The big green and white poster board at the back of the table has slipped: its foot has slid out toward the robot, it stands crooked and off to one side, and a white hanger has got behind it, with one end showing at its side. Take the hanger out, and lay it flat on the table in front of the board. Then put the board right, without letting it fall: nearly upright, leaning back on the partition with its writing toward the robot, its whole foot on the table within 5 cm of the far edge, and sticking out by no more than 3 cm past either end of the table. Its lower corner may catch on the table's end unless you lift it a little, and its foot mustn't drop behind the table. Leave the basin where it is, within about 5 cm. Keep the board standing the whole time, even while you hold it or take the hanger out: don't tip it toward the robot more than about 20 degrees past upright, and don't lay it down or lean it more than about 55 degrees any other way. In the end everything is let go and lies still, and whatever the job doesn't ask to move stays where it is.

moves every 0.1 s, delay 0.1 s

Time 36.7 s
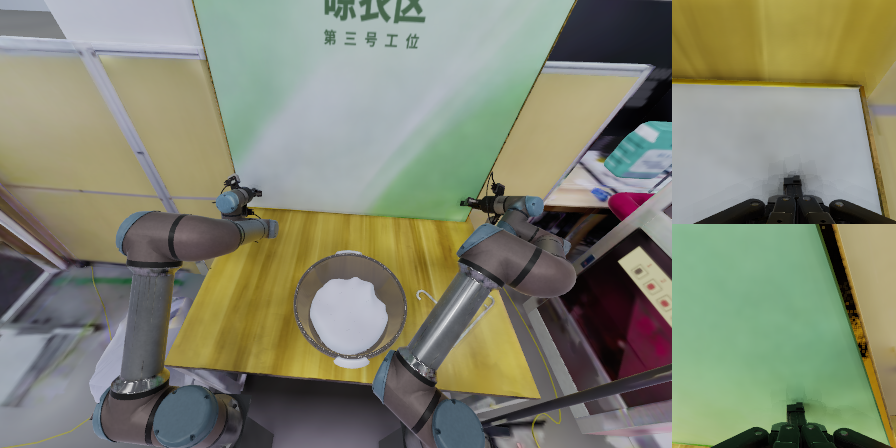C547 R656708485460560569587548509000 L408708504504551586400500505000

R500503509 L500501509
R500503506 L500501505
R499501498 L500499497
R499499491 L499497490
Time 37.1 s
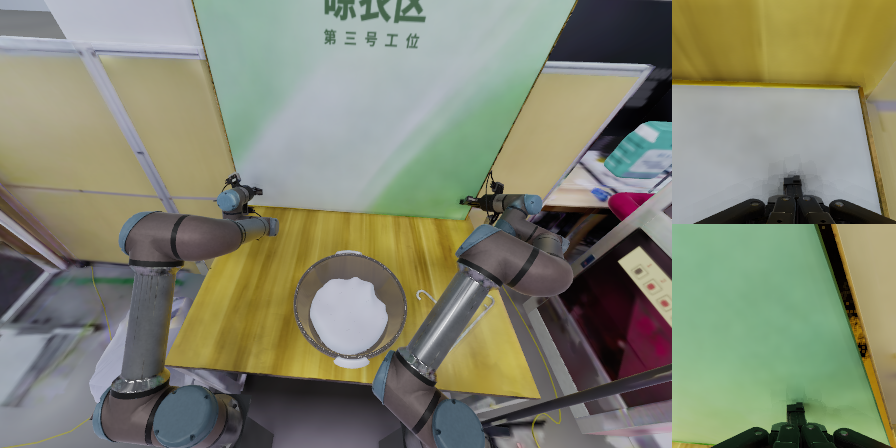C547 R657708486460560569587548509000 L408708506504551586400500505000

R498497484 L499495484
R499493480 L499491480
R499492481 L499491482
R499491482500500500540 L499489482501500500540
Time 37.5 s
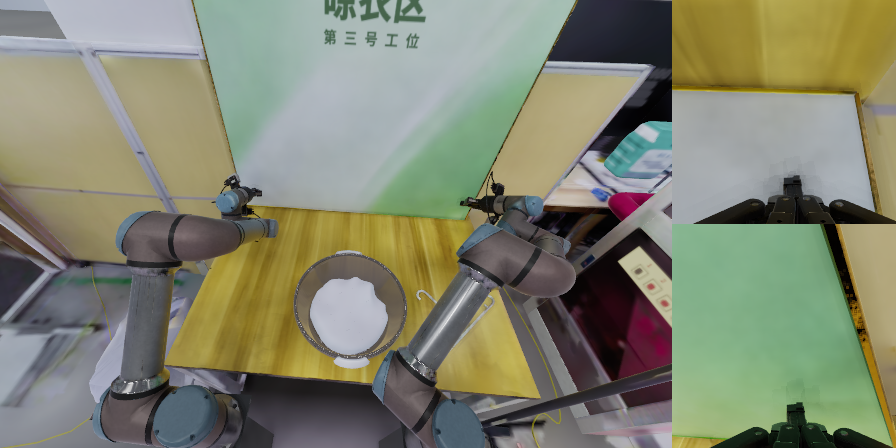C547 R656707482460560569587548509000 L408708501504551586400500505000

R499488483500500500540 L499487483501500500540
R499486483500500500540 L499484483501500500540
R499484482500500500540 L499483482501500500540
R499484481500500500536 L499482482501500500528
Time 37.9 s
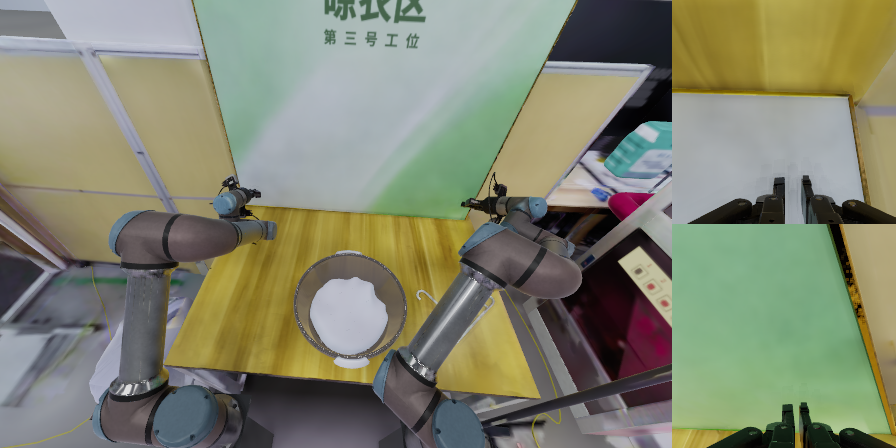C547 R656705478460560569587548509021 L408705498504551586400500505031

R499485483500500500522 L499483484500500500513
R499483486500500500540 L500481486500500500540
R499481489500500500540 L500479489500500500540
R500479491500500500540 L500477491500500500540
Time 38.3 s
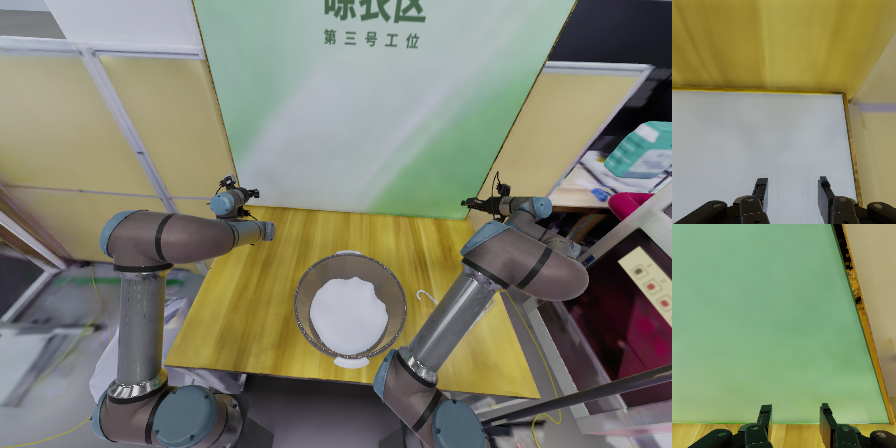C547 R655700474460560569587548509047 L407700494504551586400500505051

R500477493500500500540 L500476492500500500540
R500476493500500500536 L500475493500500500528
R500481495500500500522 L500480495500500500513
R500486496500500500508 L501485496
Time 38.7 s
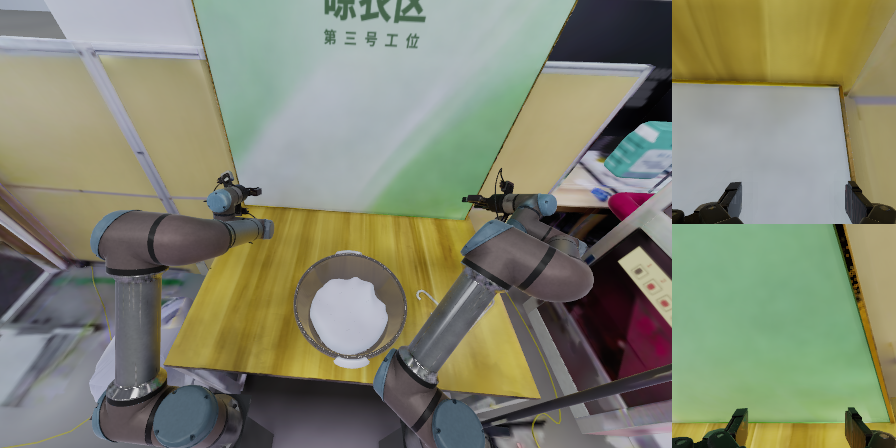C547 R655695472460560569587548509083 L407695492504551586400500505085

R500492498500500500505 L501491498
R500495499 L501494499
R500498500 L500496499
L500497500
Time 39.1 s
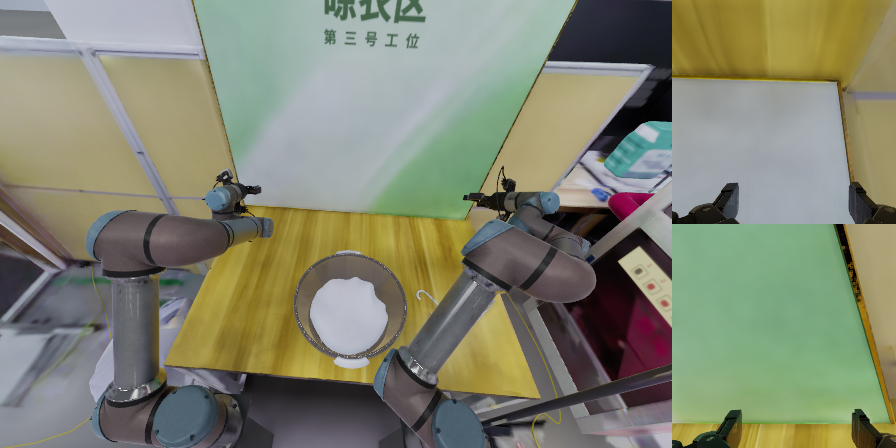C547 R655694472460560569587548509087 L407694492504551586400500505087

hold
hold
hold
hold
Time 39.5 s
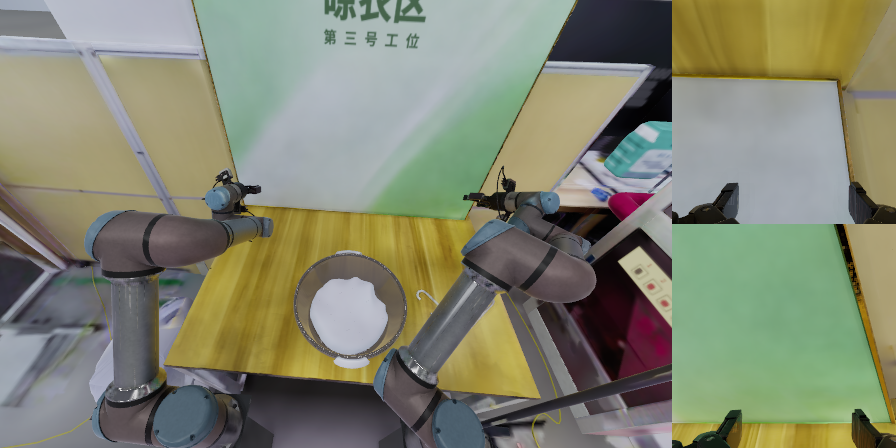C547 R655694472460560569587548509087 L407693492504551586400500505087

hold
hold
hold
hold
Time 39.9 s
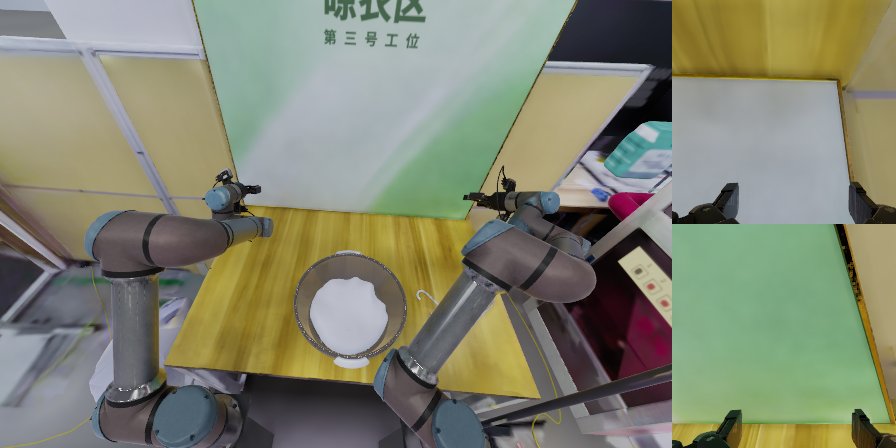C547 R655694472460560569587548509087 L407693492504551586400500505087

hold
hold
hold
hold
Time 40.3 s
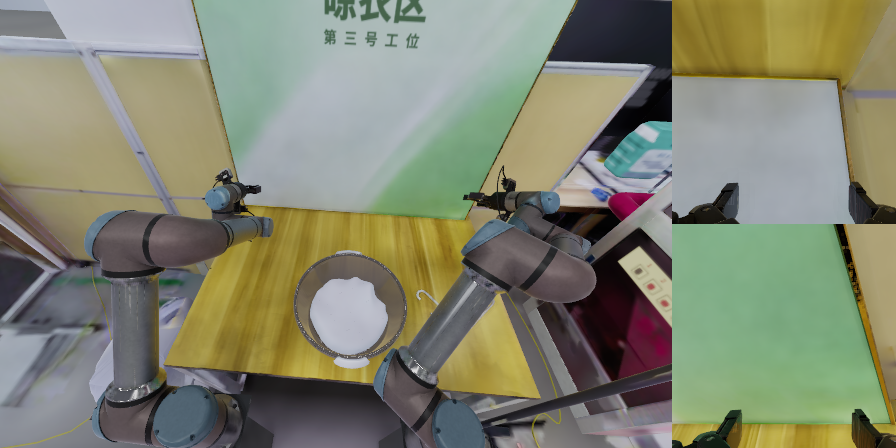C547 R655694472460560569587548509087 L407693492504551586400500505087

hold
hold
hold
hold
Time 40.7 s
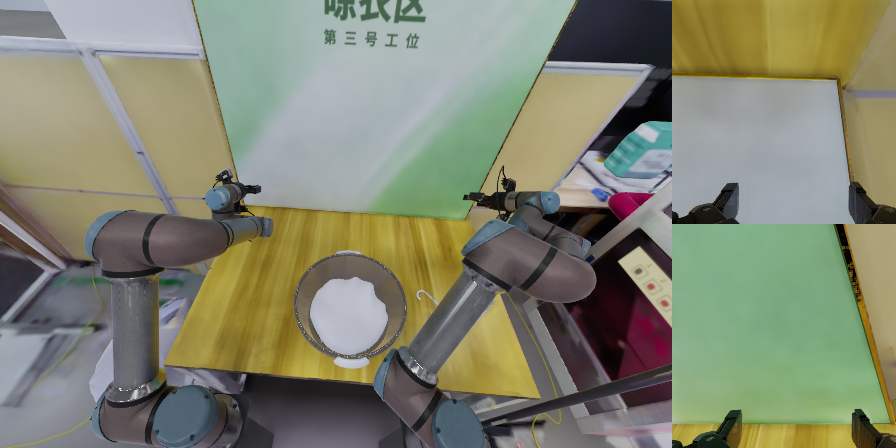C547 R655694472460560569587548509087 L407693492504551586400500505087

done
